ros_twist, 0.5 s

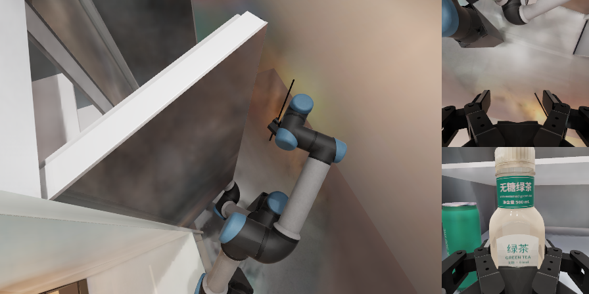R 673 -12 422, 56 83 0, 83 -56 0, 56. L 124 -487 644, 0 0 -100, 89 -46 1, 70. Camera 200 10 1546, 16 -35 -92, -91 -42 0

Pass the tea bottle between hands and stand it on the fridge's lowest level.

right_twist: {linear: {x: -0.001, y: 0.000, z: 0.000}, angular: {x: 0.00, y: 0.00, z: 0.00}}
right_gripper: {position: 0.017}
left_twist: {linear: {x: 0.000, y: 0.000, z: 0.000}, angular: {x: 0.00, y: 0.00, z: 0.00}}
left_gripper: {position: 0.070}
